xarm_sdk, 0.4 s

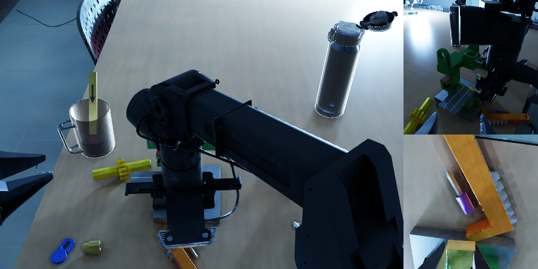R 374 5 53, 8 -1 -100, -8 100 -2, 21. L 326 193 197, 54 -83 -12, -84 -54 -4, 34. Camera -58 -41 600, 75 3 -65, 5 -100 0
right.set_servo_cartesian([373.8, 4.7, 53.1, -178.9, 4.4, -175.1])
right.set_gripper_position(206)
left.set_servo_cartesian([326.4, 193.5, 196.6, -160.2, -82.9, -76.8])
left.set_gripper_position(343)

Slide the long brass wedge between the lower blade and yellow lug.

right.set_servo_cartesian([375.3, 1.4, 51.1, -178.4, 4.7, -175.0])
right.set_gripper_position(356)
left.set_servo_cartesian([326.4, 193.4, 196.7, -160.4, -82.9, -76.7])
left.set_gripper_position(345)
